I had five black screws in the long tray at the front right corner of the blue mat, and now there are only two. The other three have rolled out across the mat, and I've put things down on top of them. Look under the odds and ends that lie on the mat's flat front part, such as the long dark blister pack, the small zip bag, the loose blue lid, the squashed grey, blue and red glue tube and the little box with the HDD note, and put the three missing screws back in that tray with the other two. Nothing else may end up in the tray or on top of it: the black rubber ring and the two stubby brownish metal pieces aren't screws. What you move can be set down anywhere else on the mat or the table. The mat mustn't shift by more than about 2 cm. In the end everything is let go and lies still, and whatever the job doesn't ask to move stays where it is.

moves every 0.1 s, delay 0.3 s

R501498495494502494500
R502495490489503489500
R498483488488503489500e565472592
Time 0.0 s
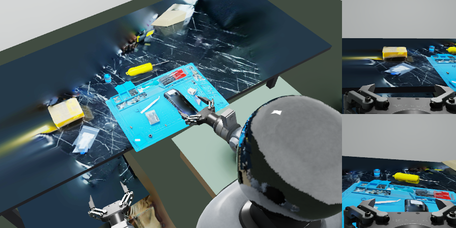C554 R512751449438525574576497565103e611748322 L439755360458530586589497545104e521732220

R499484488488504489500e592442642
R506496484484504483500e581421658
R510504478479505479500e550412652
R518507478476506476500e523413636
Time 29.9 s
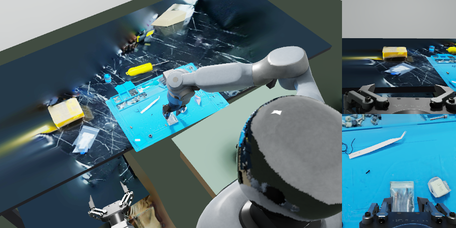C554 R497779452491597522591499542043e587673418 L439755360458530586589497545104e521732220

R498493499e504502500
Re503505500
hold
hold
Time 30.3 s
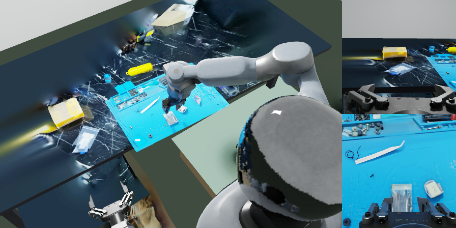C554 R497771453490597522591499542043e589669418 L439755360458530586589497545104e521732220

hold
R493500501499506500494
R485500503498512500494
R468499506495522499481
R459499510493531498484
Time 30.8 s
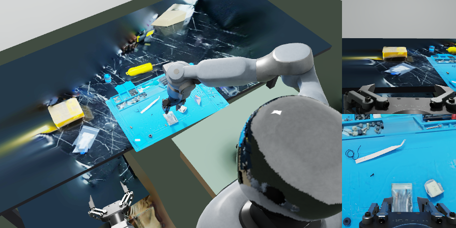C554 R497771453491597522591500541043e587671418 L439755360458530586589497545104e521732220

R458507512492534499481e435536483
R467517514491535500489e440543477
R483525507491528501494
R492520505494519501500
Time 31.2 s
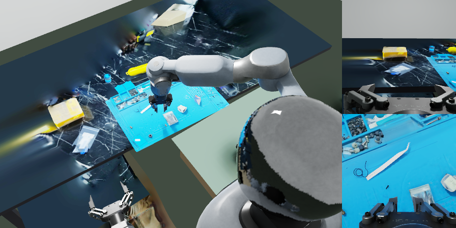C554 R484771454499599516600500509025e570675416 L439755360458530586589497545104e521732220

R499510505498510500500
R500504502499503500500e496509496
Re500507498
hold
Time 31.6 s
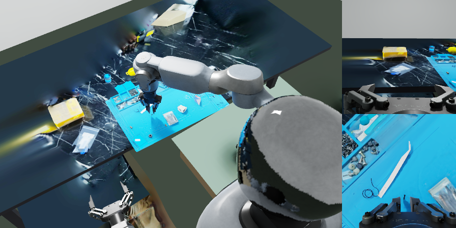C554 R477778456502600506597500476017e554686409 L439755360458530586589497545104e521732220

hold
hold
hold
R499503499
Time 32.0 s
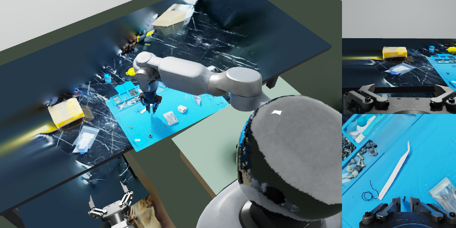C554 R477779457502600505597500475017e554688408 L439755360458530586589497545104e521732220

R500506499
R500505500
R501503501e500513496
R500503501e500515495
R498505496
R499504498
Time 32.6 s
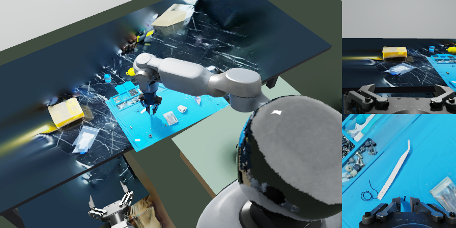C554 R477780457502600506597500475017e553689408 L439755360458530586589497545104e521732220

R500504499
R500500500
hold
hold
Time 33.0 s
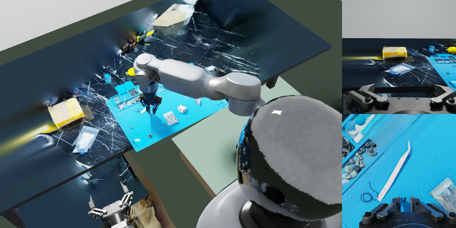C554 R477781457502600505597500475017e553692407 L439755360458530586589497545104e521732220

hold
R500502500500500500489
R500504500500500500489
R500504500500500500493
R500503499
R499502499
R499502499
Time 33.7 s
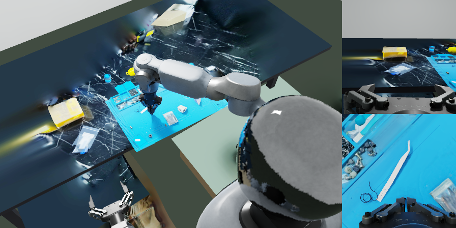C554 R477781457502600505597500475004e553692407 L439755360458530586589497545104e521732220

R499498499
R499493499
R498480492
R496469487e510500505
R494477490e506502502
R494492494
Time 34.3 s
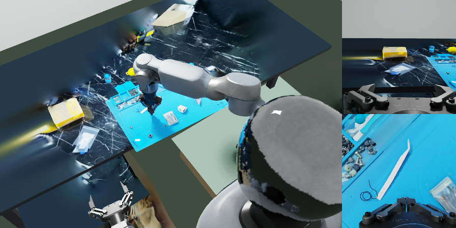C554 R478780456502600505597499475003e553692407 L439755360458530586589497545104e521732220

hold
hold
hold
hold
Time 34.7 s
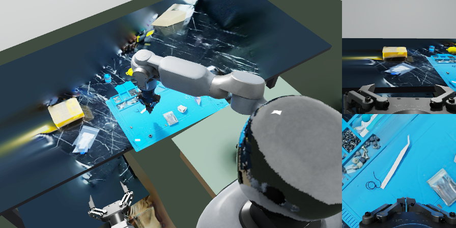C554 R476773453502600505597500475003e555692408 L439755360458530586589497545104e521732220

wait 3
R509500504
R518500507
R536500513501501500500
R547500516
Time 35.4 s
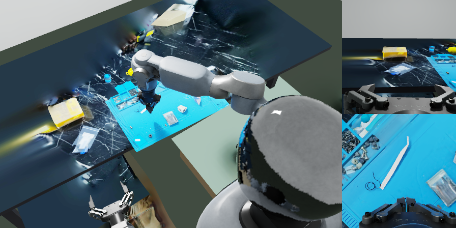C554 R477773453502600505597500475003e557692408 L439755360458530586589497545104e521732220

R556500519501500499500
R557499519501500499500
R557499519502500500500
R558499520
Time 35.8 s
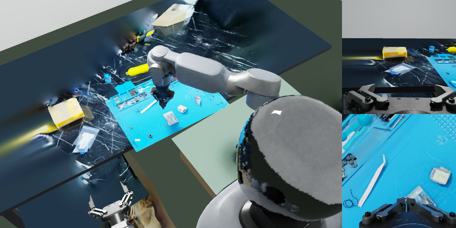C554 R493773460502600507596500474003e571693412 L439755360458530586589497545104e521732220

R558499519501500500500
R557499520
R558500520501501500500
R558500520502501500500
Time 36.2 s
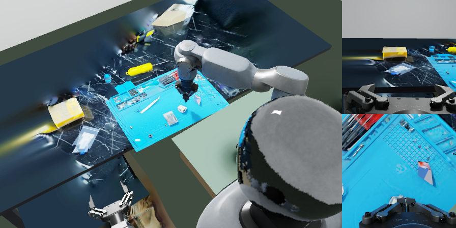C554 R517772468503600509596499473003e591692413 L439755360458530586589497545104e521732220

R550501517
R542502515
R525513508500500500500
R513523504
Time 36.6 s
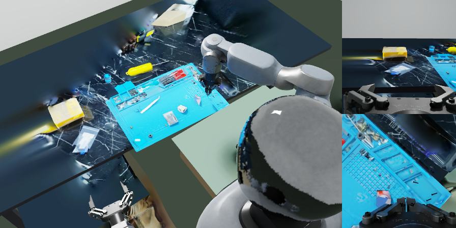C554 R541772477503599511596500472003e608690412 L439755360458530586589497545104e521732220

R504524499
R502517499
R500508500500501499510
R500504500500501499510
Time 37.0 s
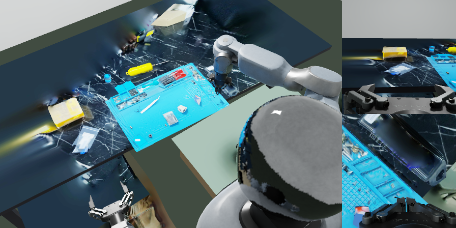C554 R550777480503599511596500472003e613690410 L439755360458530586589497545104e521732220

R500502500500500500508
hold
hold
hold
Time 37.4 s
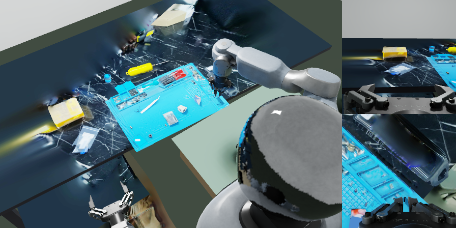C554 R550780480504599511596499471011e612691410 L439755360458530586589497545104e521732220

hold
R500495499
R500488499
R499479500500500500514
R498473501500500501514
R498482501500500501510
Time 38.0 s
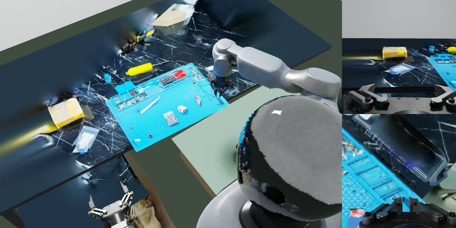C554 R551779480504599511596499471012e613691410 L439755360458530586589497545104e521732220

R498493501
hold
Re500495501
Re500495501
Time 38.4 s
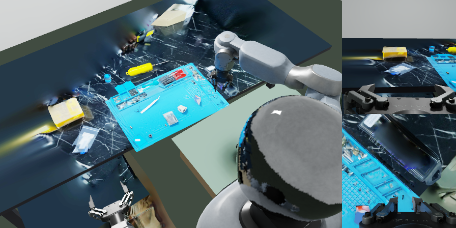C554 R551772480504599511596500471025e614688410 L439755360458530586589497545104e521732220

R500498501
hold
hold
hold
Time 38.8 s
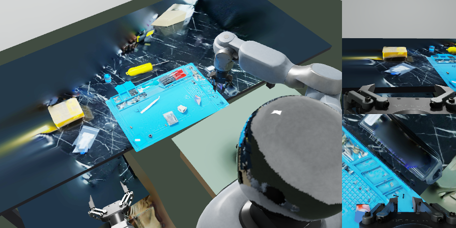C554 R550772480504599511596499471025e614688411 L439755360458530586589497545104e521732220

hold
R489499498500500500506
R479499496500500500506
R458498493500500500517
R446497491499500500514
R452502492499499501512
R470508496500500500506
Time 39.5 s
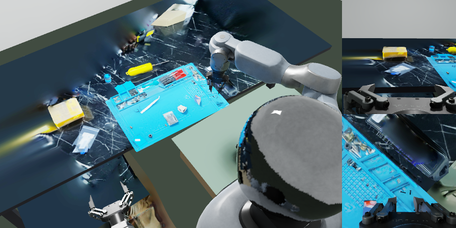C554 R544772479504599511596499471031e610688412 L439755360458530586589497545104e521732220

R490507500
R495503499
hold
hold
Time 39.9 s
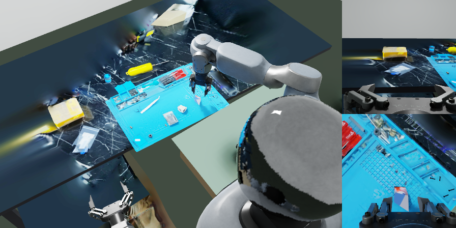C554 R528772476504599510596499471045e598690414 L439755360458530586589497545104e521732220

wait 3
R501510501
R501521503
R502523500
R502517499
R501508500499500500471
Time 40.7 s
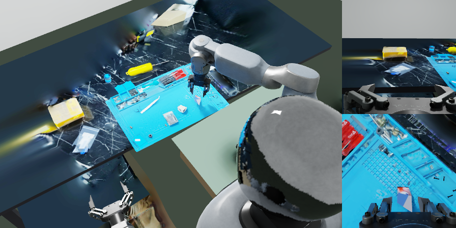C554 R528775477503599511596500471046e597690414 L439755360458530586589497545104e521732220

R500503500499500500471
R499501499500500500478
R499499499500499500491
R499498498500499500491
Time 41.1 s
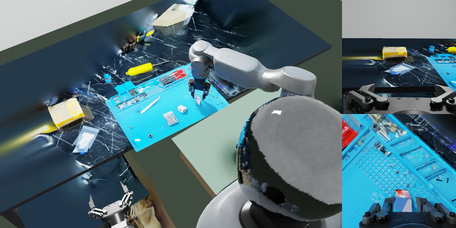C554 R529780477504599510596499471033e596692413 L439755360458530586589497545104e521732220

R499499498500500500491
R499495499
R500490499
R499479500
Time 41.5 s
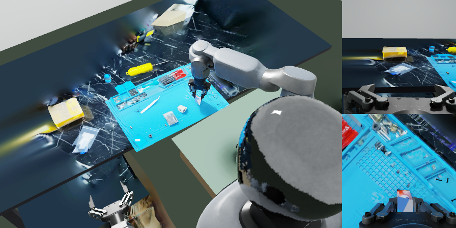C554 R528780477504599510596499471027e596692413 L439755360458530586589497545104e521732220

R498471500
R497480500
R498492500
hold
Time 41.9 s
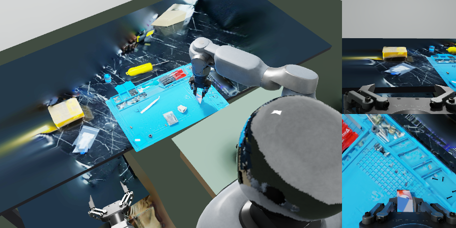C554 R529775477505599510596499471027e596691414 L439755360458530586589497545104e521732220

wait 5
R497500489
R495500479
R489500463
R487500453
